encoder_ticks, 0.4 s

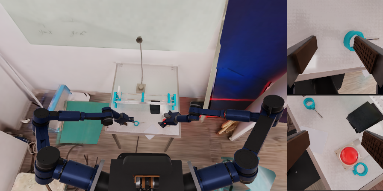R joints -14 39 -109 67 33 25, 403 -121 128, 31 47 -82, 84 -54 1, 74. L joints 23 55 -97 -73 38 -88, 408 117 23, 9 -40 -91, 17 -90 41, 57. Camera -89 18 1334, 50 0 -87, 1 -100 1
1884,2491,807,2815,2425,2335,74,2312,2672,946,1215,2480,1051,57

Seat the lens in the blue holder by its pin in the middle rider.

1884,2491,807,2815,2425,2335,75,2274,2641,904,1187,2499,1051,57
